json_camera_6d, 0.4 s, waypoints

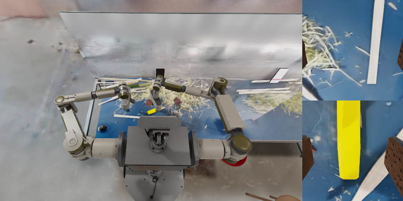R 35 56 1304, 0 48 88, 38 81 -44, 62. L -177 41 1253, 1 46 89, -9 88 -46, 83. Camera 1248, 0 -47 -88
{"right": {"position": [0.035, 0.056, 1.304], "rotation": [0.926, -0.332, 0.183, 0.379, 0.813, -0.443], "gripper": 0.062}, "left": {"position": [-0.177, 0.041, 1.253], "rotation": [0.996, 0.076, -0.049, -0.091, 0.883, -0.461], "gripper": 0.083}}

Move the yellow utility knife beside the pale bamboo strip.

{"right": {"position": [0.036, 0.083, 1.357], "rotation": [0.926, -0.332, 0.181, 0.378, 0.812, -0.445], "gripper": 0.062}, "left": {"position": [-0.177, 0.041, 1.253], "rotation": [0.996, 0.076, -0.049, -0.090, 0.883, -0.461], "gripper": 0.084}}
